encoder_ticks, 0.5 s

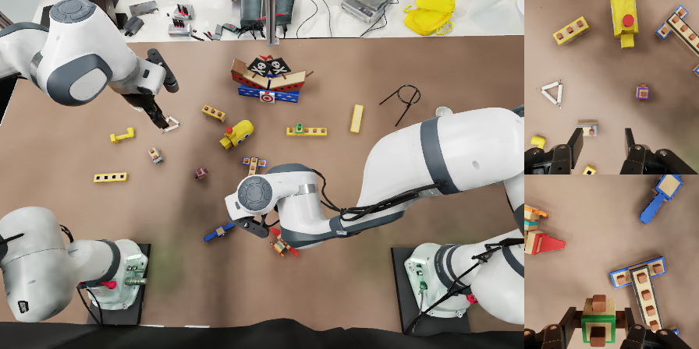R joints 39 25 37 -118 -37 136 -56, 194 32 117, 18 -1 -98, 43 90 7, 54. L joints -62 -21 33 -137 14 119 19, 401 333 293, 0 0 -100, -83 -55 0, 49. Camera 10 0 946, 31 4 -95, 1 -100 -4
2489,2334,2465,704,1632,3591,1409,54,1341,1809,2426,487,2203,3402,2265,49

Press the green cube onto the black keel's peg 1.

2585,2496,2431,916,1530,3478,1266,14,1341,1809,2426,487,2203,3402,2265,49
